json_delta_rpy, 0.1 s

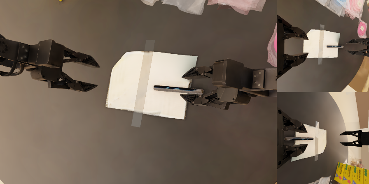R 381 -150 98, 7 79 -60, 100 -9 0, 43. L 407 105 144, -4 -41 -91, -100 9 1, 49. Camera 292 -196 699, 12 29 -95, 4 -96 -28

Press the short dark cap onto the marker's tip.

{"done": true}
